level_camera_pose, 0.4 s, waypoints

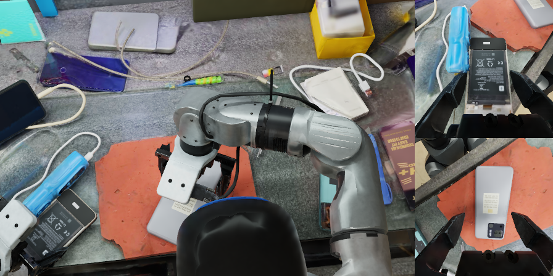R -23 827 306, -7 96 -26, -93 4 37, 82. L -257 856 233, 49 70 52, 74 -2 -67, 73. Camera 882, 0 90 43, 100 0 0
R494707327493596474407504537082 L436714308549570552574498433073

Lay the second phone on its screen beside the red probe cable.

R493707329490596475409501541082 L434714308547571553576499435032
